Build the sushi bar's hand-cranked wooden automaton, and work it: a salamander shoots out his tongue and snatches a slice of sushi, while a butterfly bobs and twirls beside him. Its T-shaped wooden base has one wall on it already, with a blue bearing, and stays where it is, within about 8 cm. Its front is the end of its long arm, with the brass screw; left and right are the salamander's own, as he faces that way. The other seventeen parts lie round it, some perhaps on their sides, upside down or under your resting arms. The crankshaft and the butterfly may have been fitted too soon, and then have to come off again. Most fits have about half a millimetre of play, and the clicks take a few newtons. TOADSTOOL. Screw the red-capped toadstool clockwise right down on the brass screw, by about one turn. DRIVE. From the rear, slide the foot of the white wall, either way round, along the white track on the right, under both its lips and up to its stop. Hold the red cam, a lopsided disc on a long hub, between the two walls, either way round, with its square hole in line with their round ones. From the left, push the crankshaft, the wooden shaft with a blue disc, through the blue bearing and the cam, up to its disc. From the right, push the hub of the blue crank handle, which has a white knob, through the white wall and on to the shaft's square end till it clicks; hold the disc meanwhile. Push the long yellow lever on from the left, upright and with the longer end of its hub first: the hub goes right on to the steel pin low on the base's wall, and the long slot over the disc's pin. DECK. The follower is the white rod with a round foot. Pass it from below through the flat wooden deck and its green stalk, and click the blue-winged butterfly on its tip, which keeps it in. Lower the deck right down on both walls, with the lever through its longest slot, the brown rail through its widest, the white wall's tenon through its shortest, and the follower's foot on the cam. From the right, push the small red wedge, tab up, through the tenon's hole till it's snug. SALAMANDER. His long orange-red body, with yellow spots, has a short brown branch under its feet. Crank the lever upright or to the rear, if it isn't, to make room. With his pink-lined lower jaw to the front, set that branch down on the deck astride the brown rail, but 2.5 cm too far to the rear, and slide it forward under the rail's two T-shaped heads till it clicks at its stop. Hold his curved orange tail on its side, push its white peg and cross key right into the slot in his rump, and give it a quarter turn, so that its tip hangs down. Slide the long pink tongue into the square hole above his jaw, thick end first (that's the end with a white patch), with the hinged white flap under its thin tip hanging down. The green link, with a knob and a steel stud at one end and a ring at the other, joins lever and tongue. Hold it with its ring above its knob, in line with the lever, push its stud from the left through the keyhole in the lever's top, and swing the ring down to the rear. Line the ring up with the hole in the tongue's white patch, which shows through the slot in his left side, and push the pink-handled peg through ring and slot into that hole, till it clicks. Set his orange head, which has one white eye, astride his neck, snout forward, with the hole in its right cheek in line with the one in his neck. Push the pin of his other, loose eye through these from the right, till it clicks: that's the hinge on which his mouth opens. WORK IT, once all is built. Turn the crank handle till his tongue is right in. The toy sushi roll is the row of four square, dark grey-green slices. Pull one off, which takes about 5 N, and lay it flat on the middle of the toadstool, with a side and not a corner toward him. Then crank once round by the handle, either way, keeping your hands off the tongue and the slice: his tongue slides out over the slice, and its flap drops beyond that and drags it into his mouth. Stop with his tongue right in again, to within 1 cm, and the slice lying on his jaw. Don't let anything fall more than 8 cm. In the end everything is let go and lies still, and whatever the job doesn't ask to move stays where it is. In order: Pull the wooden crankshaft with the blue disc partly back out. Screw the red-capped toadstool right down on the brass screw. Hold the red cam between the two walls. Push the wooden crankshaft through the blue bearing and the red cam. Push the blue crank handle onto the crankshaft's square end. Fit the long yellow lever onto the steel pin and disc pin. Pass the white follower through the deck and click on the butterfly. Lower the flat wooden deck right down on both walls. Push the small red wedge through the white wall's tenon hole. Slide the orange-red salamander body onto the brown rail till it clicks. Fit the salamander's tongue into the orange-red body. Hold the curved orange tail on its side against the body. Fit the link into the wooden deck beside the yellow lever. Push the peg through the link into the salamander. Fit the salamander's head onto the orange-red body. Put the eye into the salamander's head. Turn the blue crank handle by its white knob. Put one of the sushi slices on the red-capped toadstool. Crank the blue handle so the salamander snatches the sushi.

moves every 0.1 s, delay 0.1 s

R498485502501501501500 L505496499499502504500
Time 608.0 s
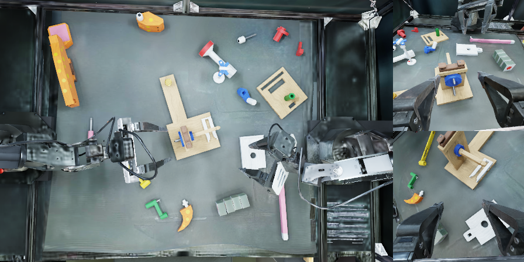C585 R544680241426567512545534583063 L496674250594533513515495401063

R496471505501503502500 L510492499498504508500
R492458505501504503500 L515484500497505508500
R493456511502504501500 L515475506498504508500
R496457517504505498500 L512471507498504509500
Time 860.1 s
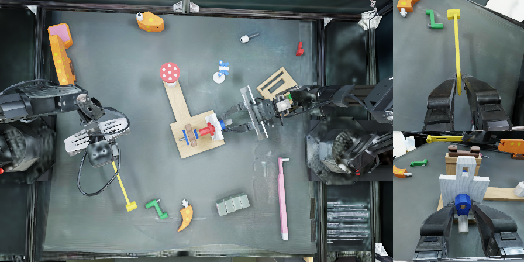C585 R529692263410528465462494592023 L457687237508574433407481467005

L498490504510517513496
L498490506512516513496
L500490509514514513496
L501490511516513512496
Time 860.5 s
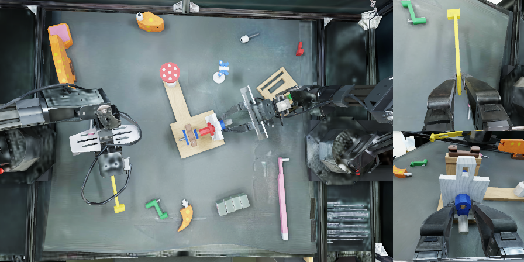C585 R529692263410528465462494592023 L456683238483582445407468482005

L503491514518512511496
L505490515519510510496
L509490515520509509496
L510490515521507508496
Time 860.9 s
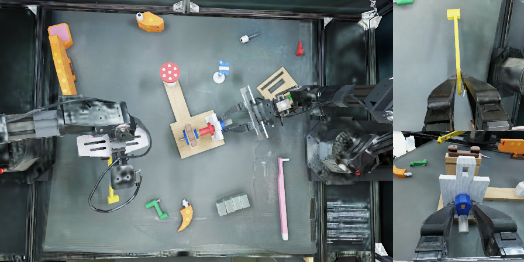C585 R529692263410528465462494592023 L457680243466588467410459484005

L513490515522506507496
L514489516523505505496
L517490515523505504496
L519491513523504503496
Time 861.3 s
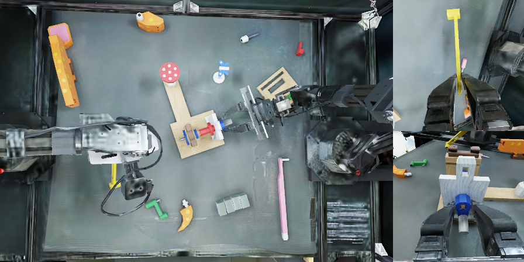C585 R529692263410528465462494592023 L461676247457590494413457478005

L521492511523504501496
L522493510524503499496
L524495508524503498496
L526496507524503497496
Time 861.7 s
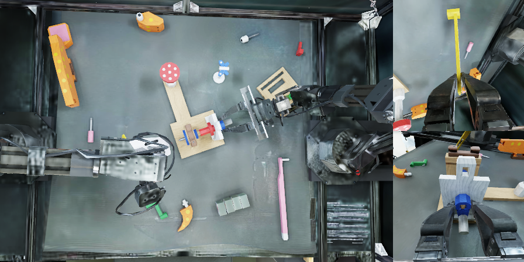C585 R529692263410528465462494592023 L469674251456587521412463469005

L528496504523504495496
L529495503523504494496
L530493500523504492496
L531492498523504491496
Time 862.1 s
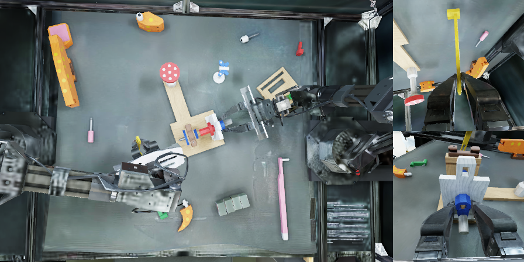C585 R529692263410528465462494592023 L478674251462580546410477464005

L530492497520504491496
L528493497517503491496
L523493497514502492496
L517494499510502494496
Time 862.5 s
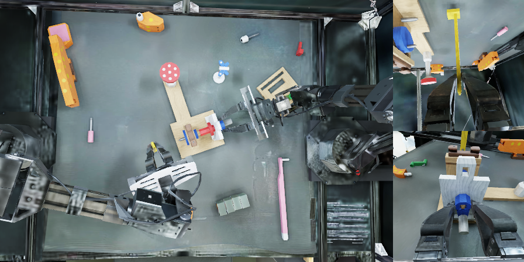C585 R529692263410528465462494592023 L487672249470572563407493464005

L514495502506502496496
L512497503504501497496
L512497504503500497496
L511497505503500497496
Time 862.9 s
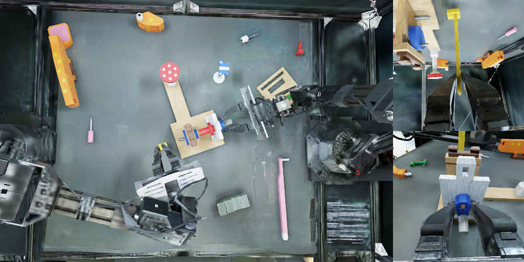C585 R529692263410528465462494592023 L490673249473569567406497465005

L511497504503501497496
L511497505503501497496
L510497505502500497496
L507497505502500498496
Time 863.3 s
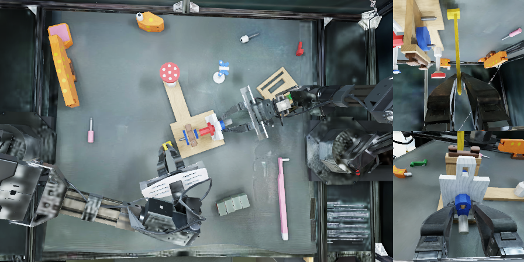C585 R529692263410528465462494592023 L493674249474568568406499465005

L505495504
L503495504
L503495504
L503494504
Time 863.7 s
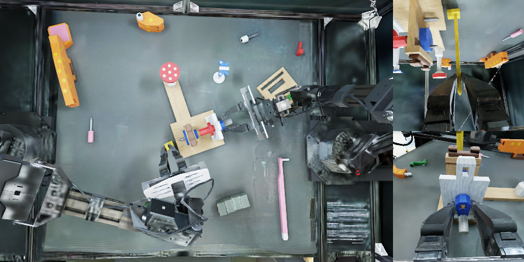C585 R529692263410528465462494592023 L494674249474568568406499465005

L503495504
L502496504
L501497503
L501498503
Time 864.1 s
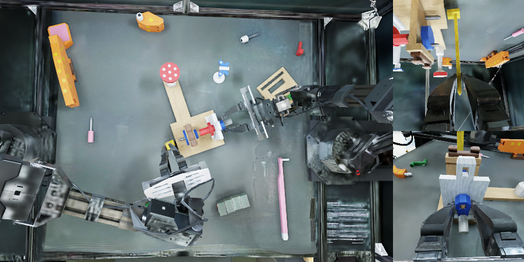C585 R529692263410528465462494592023 L494673249475568569406500466005

L500497503
L500498502
hold
hold
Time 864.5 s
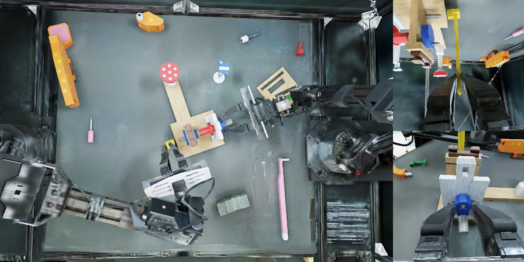C585 R529692263410528465462494592023 L494673250474567569406500465005

hold
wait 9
L499499500500501500496
L498497500
L500498501
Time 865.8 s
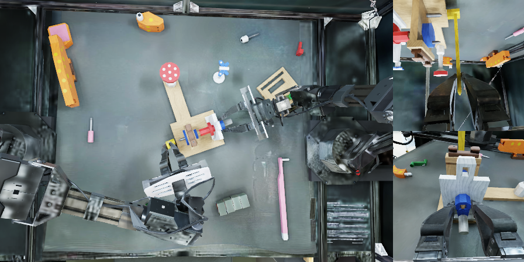C585 R529692263410528465462494592023 L494672250476568569406501466005

L500500501500501501496
L502502502
L503502502
L505502502
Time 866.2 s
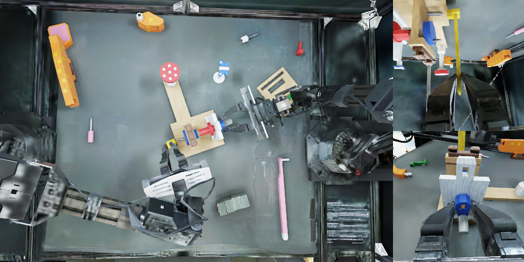C585 R529692263410528465462494592023 L495671250476568569406501467005

L506504502
L504507501
L501509501
L500509501
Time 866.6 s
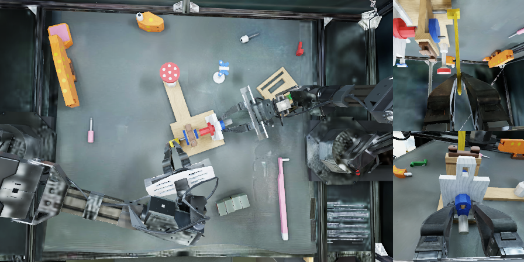C585 R529692263410528465462494592023 L497670251478569569406502467005

L500509500
L500509501
L500508501
L500506500
L500504500
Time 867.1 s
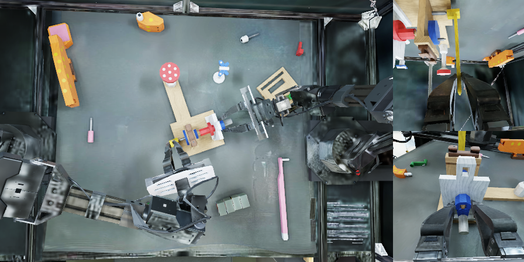C585 R529692263410528465462494592023 L497671251476568569406501467005

L499502500
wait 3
L502500500
L503500502501500499496
L505499502
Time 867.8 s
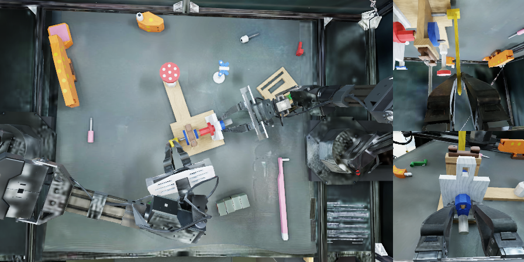C585 R529692263410528465462494592023 L497672251476568570406501467005

L505499502
L505499502
L504499503
L504499503
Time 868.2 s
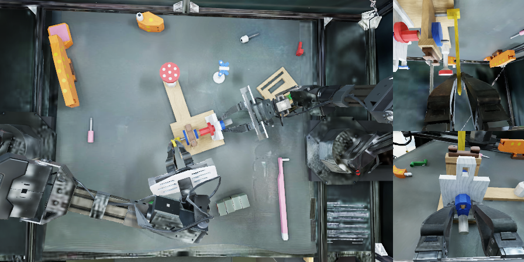C585 R529692263410528465462494592023 L498672251477568570406501467005

L504499504
L505499504
L504499504
L503498503
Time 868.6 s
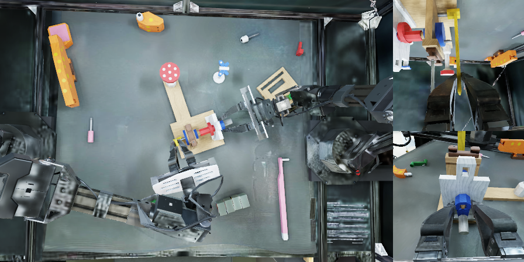C585 R529692263410528465462494592023 L500672252477568570405501467005

L501499502
hold
L500499502
L500499502
L500499502
L500499502
L500499502
L500499502
hold
L500499502
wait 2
L502499502
L504499502
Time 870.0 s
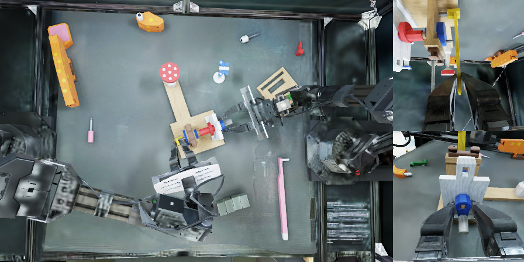C585 R529692263410528465462494592023 L500672252477568570406501467005

L505499503
L505499503
L505499502
L506499502500500499496
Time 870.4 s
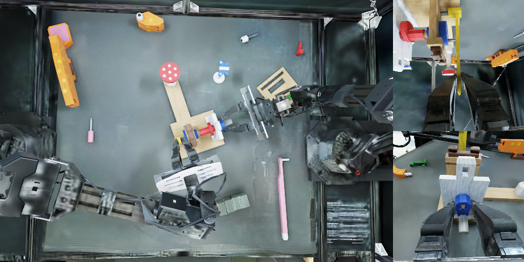C585 R529692263410528465462494592023 L501672253476568569406500467005

L506499502
L506499503
R500500500 L506498503500500497496
R499500500 L507497505501500496496
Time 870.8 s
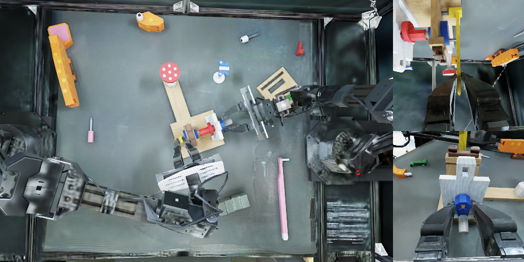C585 R529692263410528465462494592023 L502672253475568569406499467005

R498500500 L508496506502500495496
R498499500 L508495507502500495496
R498500499 L508495508503500494496
R497500499 L509495508503500494496
R497499499 L508494507503500494495
R497500499 L508495507503500495495
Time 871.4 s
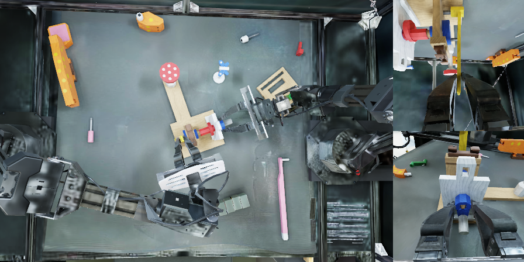C585 R529692263410528465463494593023 L502672254476568569406501467005

R497499499 L508495507503500495495
R497499499 L508495507503500495495
R497500499 L508494507502500495495
R497499499 L508494507502500495495
R497500499 L508494507502500495495
R497500499 L508494507502500495495
R497499499 L508494507502500495495
R497499499 L508494507502500495495
R497499499 L508494507502500495495
R497499499 L508494507502500495495
R497500499 L508495506502500495495
R497500499 L508495505504500495495
R497499499 L508496504507499495495
R497499499 L508496505507499494495
R497500499 L508496504505500493495
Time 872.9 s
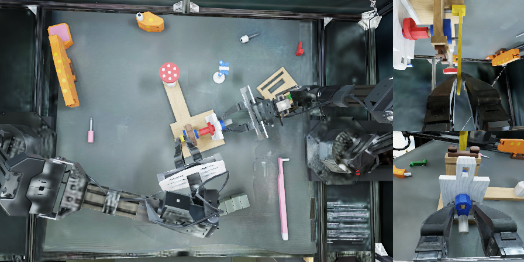C585 R529692263410528465463494593023 L503672254475565572406503465005

R497500499 L508495504504501492495
R497499499 L508495505504501492495
R497499499 L509495506504502491495
R497500499 L509494507504502491495
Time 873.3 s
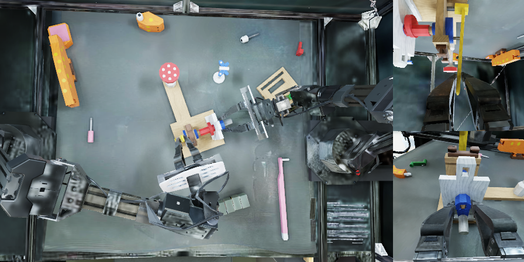C585 R529692263410528465463494593023 L503672254477564574407507465006

R497500499 L511493508503502490494
R497499499 L511492508503502491494
R497499499 L512491510503501490494
R497499499 L513491510504502490494
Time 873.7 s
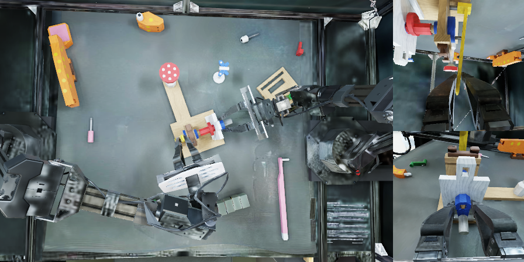C585 R529692263410528466463494593023 L503672254478563575407510465007

R497499499 L513490511504502489494
R497499498 L513490511504502489494
R497500498 L513490511503502491493
R497500498 L512490511502502494493
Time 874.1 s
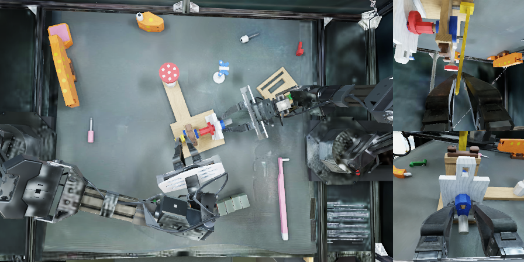C585 R529692263410528466463494593023 L503672254480562576407513465007

R497499498 L512492509500502497493
R497500498 L511494507498502500493
R497499498 L509497504497501501493
R497500497 L507499501496501502493
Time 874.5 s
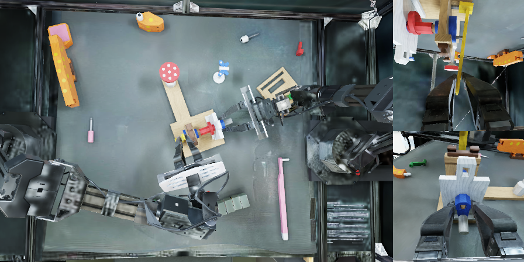C585 R529692263410527466463494593023 L503671255477563574407508465007

R497500497 L505500500496501503494
R497500497 L505501500497501502494
R497500498 L506500500
R497500497 L506499500
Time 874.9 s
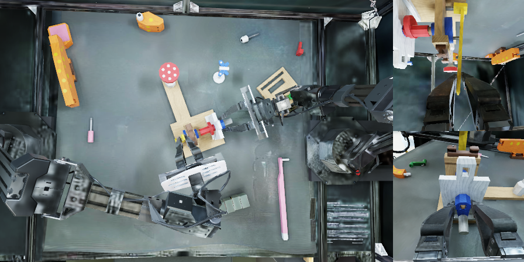C585 R529692263410528466463494593023 L503671254474564572407502464006

R497499498 L506499501499502498495
R497500497 L507499500499502497495
R497500497 L506499500499502497495
R497500498 L506500500499502498495
R497500498 L506499501499502497495
R497499498 L506499501499502497495
R497500498 L507499500499502497495
R497500498 L507499501499502497495
R497499498 L506500501499502498495
R497500497 L506499501499502497495
R497499498 L506499501499502497495
R497500498 L507499501499502497495
R497500497 L506499501499502497495
R497500497 L503499499501501497495
R497500498 L501500498503500497495
R497500497 L501500499503500497495
R497500498 L501498498504501497495
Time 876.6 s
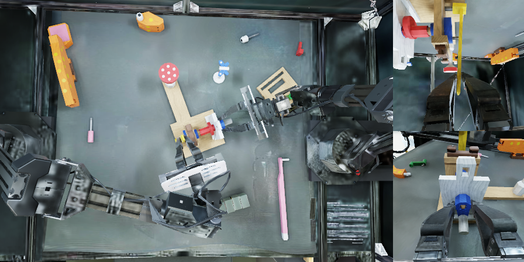C585 R529692263410528466463494593023 L503672254474564572407503464006

R497500498 L501498497505501497495
R497499498 L501498497504501496495
R497500498 L501497498503501496495
R497499498 L502498498502501496495
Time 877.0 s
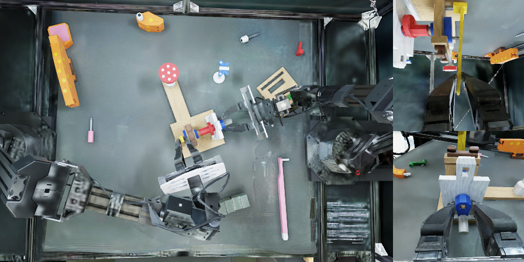C585 R529692263410528466463495593023 L502672254474561575407505464006

R497500498 L502499498501501496495
R497500498 L502499498501501497495
R498500498 L502499499501501497495
R498500498 L502500499
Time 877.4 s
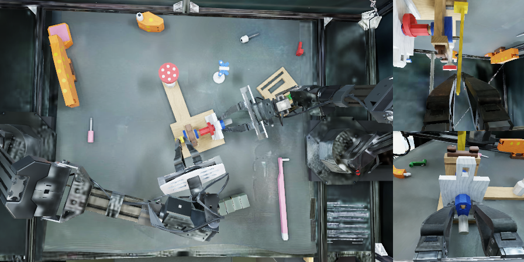C585 R529692263410528466463495593023 L503672254475561575407506464006

R497499498 L502499499500501497495
R498500498 L503499500500501497495
R497500498 L502499499
R498500498 L503499499500501497495
R497500498 L502499499
R497500498 L502499499
R497500498 L503499499500501497495
R498500498 L503499499
R497499498 L502499499
R498500498 L502500499
R497499498 L502499499
R497500498 L502499499
R497499498 L502499499
R497499498 L502499499
R498500498 L502499499
R498500498 L502499499
R497500498 L501500499500501499514
R498500498 L500499499500500500500
R498499498
L499501497499500501491
L499501496499501500481
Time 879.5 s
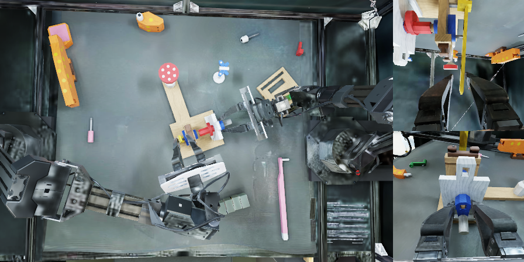C585 R529692263410528466463495593023 L502671254474560575407507463015

L500500496499501500485
L502500497500501500494
L502500497500501499494
L502500498500501499494
L502500497
L502500497
L502500497
L502500497
L502500497
L502500497
L502500497
L502500497
L502500497
L502500498
L502500497
L502500498
L502500498
L502500498500501499514
L502500498500501499514
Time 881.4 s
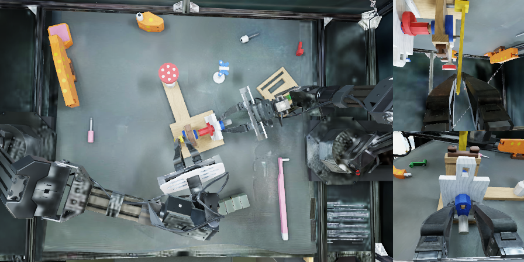C585 R529692263410528466463495593023 L502671254474561575407506463009

L501500498500501499511
L500500496
L499500497
L499500497
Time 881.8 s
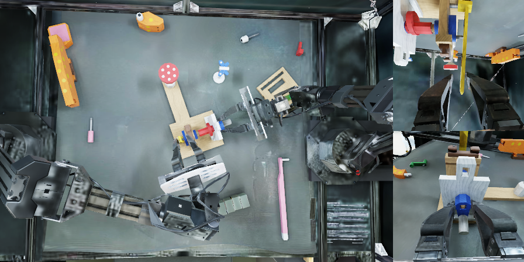C585 R529692263410528465462494592023 L503671254475561576407507464020

L499501497
L497502500493505501514
L495504503486509502514
L495503504485513502508
L495501506488515501500
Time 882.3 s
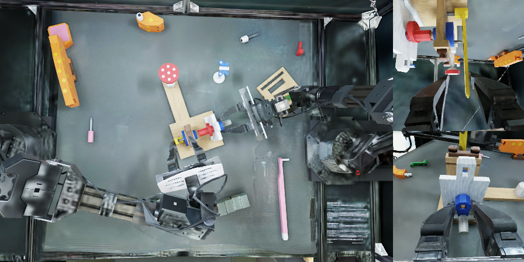C585 R529692262411528465462494592023 L502673254482569570404503472033

L496501505494518501500
L496501504498520501500
L497502502500522502500
L497501500500523501500
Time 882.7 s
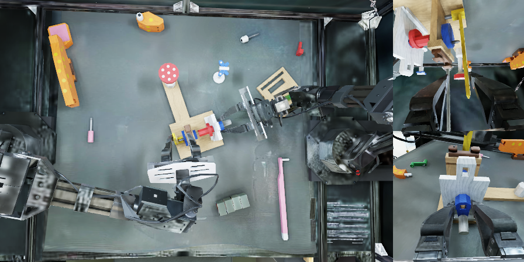C585 R529692262411528465462494592023 L502674256497573568400501494033

L497502498500524501500
L498503498501524501500
L498504498501523502500
L498505497501523502500
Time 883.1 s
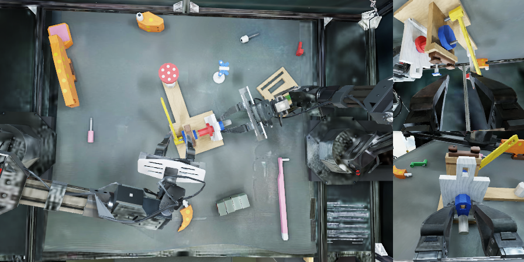C585 R529692262411528465462494592023 L502674256516573566402501522033

L497506497501523502500
L497506496501524501500
L497507496501524501500
L497510497501523502500
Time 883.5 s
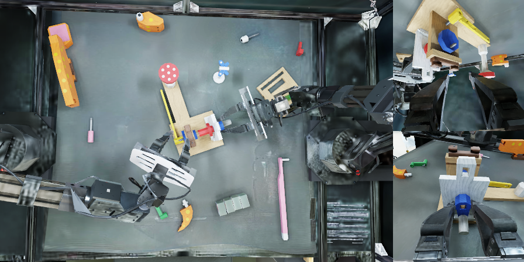C585 R529692262411528465462494592023 L502675254534573559412502548033

L497512498501523502500
L497513501501522502500
L497513502501522502493
L497514502501522502493
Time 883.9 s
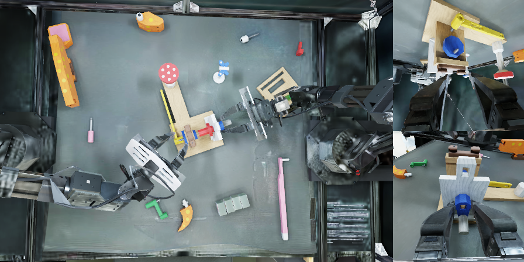C585 R529692262411528465462494592023 L502677253550573547430502571031

L496519501501522502500
L495524501501522502500
L495526501501519502500
L495528501501517502500
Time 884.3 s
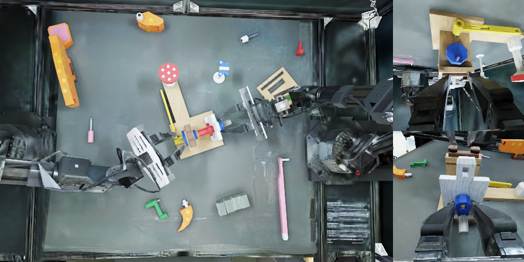C585 R529692262411528465462494592023 L502682252561572533451502587027

L495529501501513502500
L495530502501510503500
L494534502501507504500
L494536503500505504500
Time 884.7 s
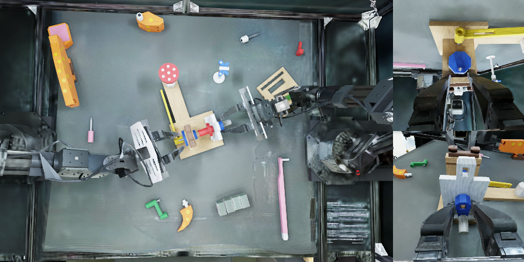C585 R529692262411528465462494592023 L503687252566571525463502593027

L494528502501503504500
L493527503501501505500
L493527503501500505500
L493527503501500505500
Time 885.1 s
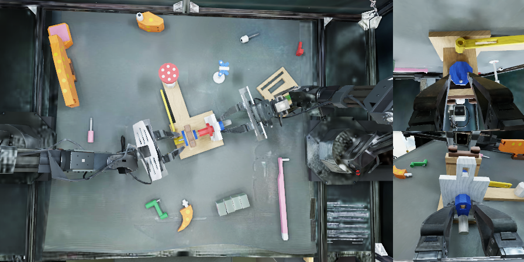C585 R529692262411528465462494592023 L503692252567571523465502594027

L494523503501500504500
L493523503501500504500
L493523503501500504500
L493523503501500505500
